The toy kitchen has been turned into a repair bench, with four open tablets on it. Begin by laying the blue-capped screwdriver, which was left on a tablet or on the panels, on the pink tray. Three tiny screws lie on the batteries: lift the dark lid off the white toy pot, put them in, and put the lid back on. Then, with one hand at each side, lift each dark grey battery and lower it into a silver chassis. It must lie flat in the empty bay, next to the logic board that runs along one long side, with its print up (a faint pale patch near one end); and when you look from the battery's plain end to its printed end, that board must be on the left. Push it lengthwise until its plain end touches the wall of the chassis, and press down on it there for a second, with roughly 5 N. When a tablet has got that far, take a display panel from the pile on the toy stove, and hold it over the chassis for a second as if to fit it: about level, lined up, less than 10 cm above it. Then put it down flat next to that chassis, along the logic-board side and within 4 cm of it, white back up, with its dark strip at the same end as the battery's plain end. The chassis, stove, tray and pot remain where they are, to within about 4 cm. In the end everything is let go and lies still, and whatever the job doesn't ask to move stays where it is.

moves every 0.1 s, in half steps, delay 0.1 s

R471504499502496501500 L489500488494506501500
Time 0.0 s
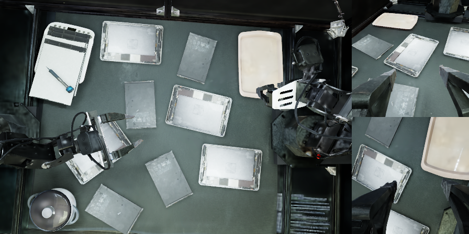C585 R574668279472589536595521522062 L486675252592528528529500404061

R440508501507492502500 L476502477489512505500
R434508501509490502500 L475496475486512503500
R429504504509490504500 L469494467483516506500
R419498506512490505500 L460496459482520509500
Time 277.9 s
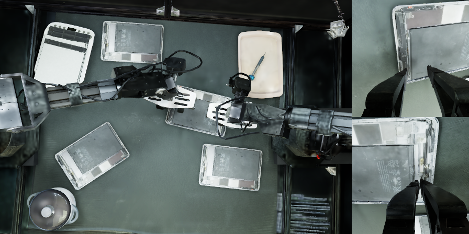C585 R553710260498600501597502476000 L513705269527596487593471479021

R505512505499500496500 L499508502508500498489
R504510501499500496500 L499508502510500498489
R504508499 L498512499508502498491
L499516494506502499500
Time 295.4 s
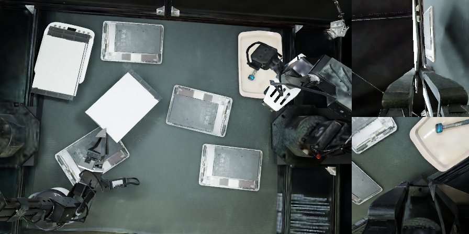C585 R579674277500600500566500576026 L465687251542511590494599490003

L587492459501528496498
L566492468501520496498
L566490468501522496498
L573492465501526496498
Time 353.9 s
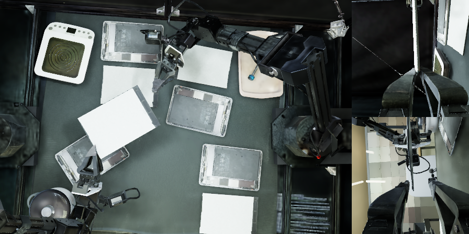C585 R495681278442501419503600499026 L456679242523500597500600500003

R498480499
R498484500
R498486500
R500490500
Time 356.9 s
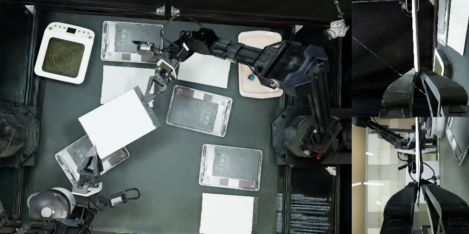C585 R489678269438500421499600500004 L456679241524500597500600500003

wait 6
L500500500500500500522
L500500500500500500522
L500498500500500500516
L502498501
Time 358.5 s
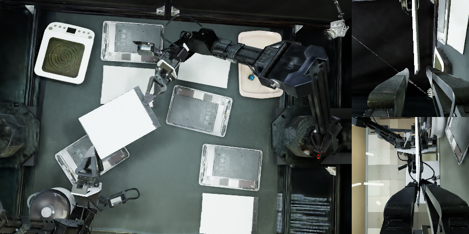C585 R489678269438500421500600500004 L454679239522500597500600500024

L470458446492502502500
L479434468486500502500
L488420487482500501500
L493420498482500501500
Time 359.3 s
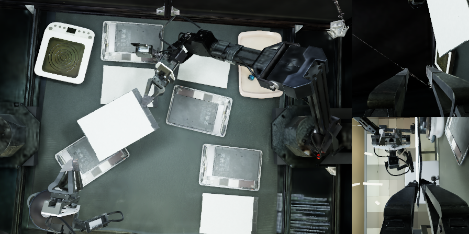C585 R486678266439501421500600502004 L446657235522520595495598481024

R443524457501498496497 L437464529470500506505
R448528460500498494497 L442474525474500505500
R446528458500496494497 L452482521479502505500
R440530458500498494497 L456486520481502505500
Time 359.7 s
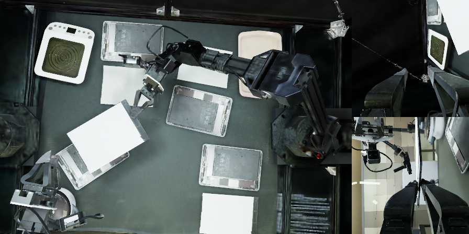C585 R478680258441504419501600504004 L437651239521536591492593465028

R445528465 L463488516485502504500
R451526463501498496497 L479494507492502502500
R457526470 L492500502
R461524475
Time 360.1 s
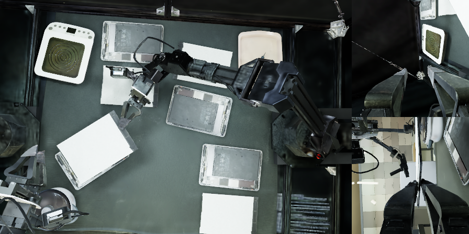C585 R469684250442506419503600505004 L432650241521542588491591459028

R466522480499500496497
R471520483
R482516492
R486518493
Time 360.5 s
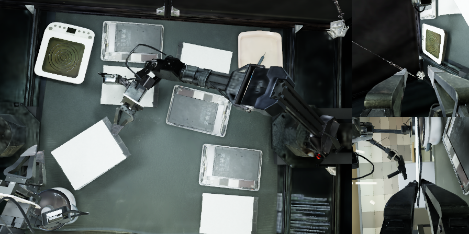C585 R466685247443507418504600506004 L432650241521542588491591459028

R487520497
R486524495
R486524495500500498497
R486524493
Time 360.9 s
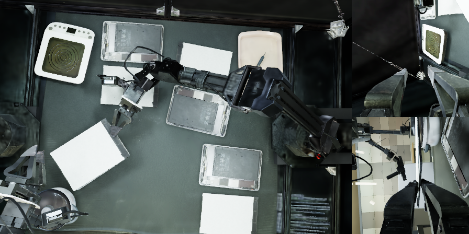C585 R465687246443507418504600506004 L432650241521542588490591459028

R486524493
R489520499
R494516500
R494510501
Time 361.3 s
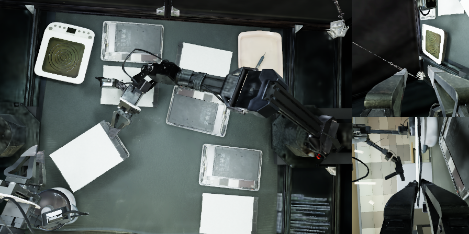C585 R464688245443507418504600506004 L432650241521542588490591459028

R494510501
R494510501
R494510501
R496508501
R498504499
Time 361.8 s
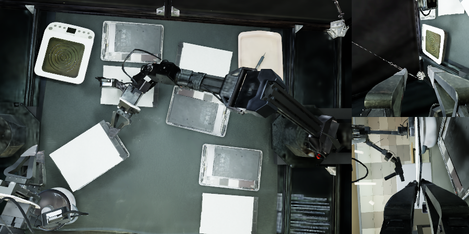C585 R463689246443507418504600506004 L432650241521542588490591459028

hold
hold
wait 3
R516500473503500497505
R531500451507500496500
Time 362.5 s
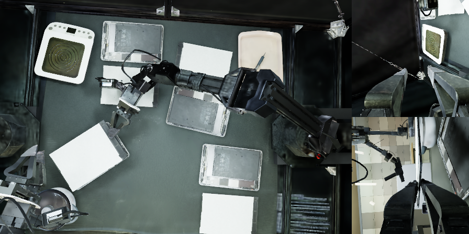C585 R464691245442508419506600505004 L432650241521542588490591459028

R532494446507498496500
R535482437508498498500
R542482438510498498500
R547482432510498498500
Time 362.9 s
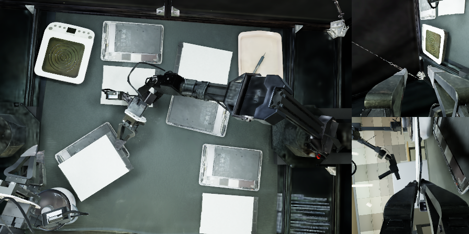C585 R469692234443513419509599510004 L432650241521542588490591459028

R535484450508498498500
R536486447508500498500
R541488444508500498500
R548488432509500496500
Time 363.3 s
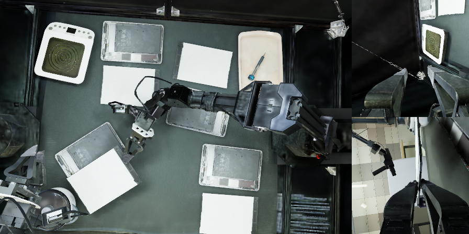C585 R476691223444519420512598515004 L432650241521542588490591459028

R537490445508498498500
R535500445511498495500
R537514445518500489500
R531510459514500492500
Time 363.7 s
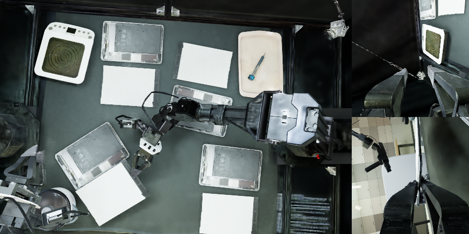C585 R481693214445527421517596521004 L432650241521542588490591459028

R520520472518498489500
R511532493525500485500
R510540506532500479500
R510538508534498481500
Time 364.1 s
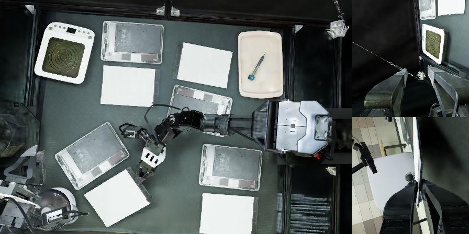C585 R483697212447540425526591531005 L432650241521542588490591459028

R509526504526496487505
R509528504524496490500
R509528504524496488505
R507528504524496488500
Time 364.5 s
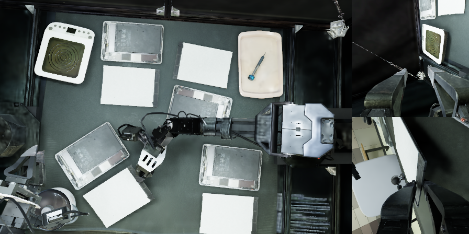C585 R483702212452554431534584543009 L432650241521542588490591459028

R507522502521496493505
R509520504517496494500
R509518502517496494505
R507518504517496494500
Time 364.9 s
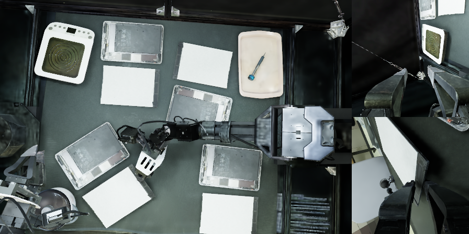C585 R484706213456563436538578550011 L432650241521542588490591459028

R505518505516498492500
R505516505515496494505
R507512502510496498500
R507508502506496500500
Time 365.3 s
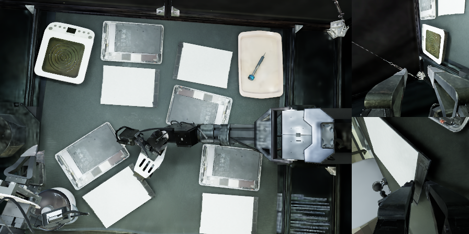C585 R484707213458568440541573555012 L432650241521542588490591459028

R507508502
R506506500
R506506500
R507506502
R506506500
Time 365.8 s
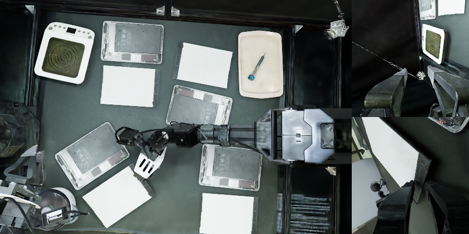C585 R484708213458569440540573556012 L432650241521542588490591459028

R505504503
R504504501
R504504501
R504502501
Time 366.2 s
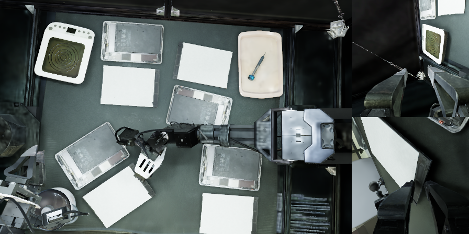C585 R484708213459569441540572557012 L432650241521542588490591459028

hold
hold
hold
hold
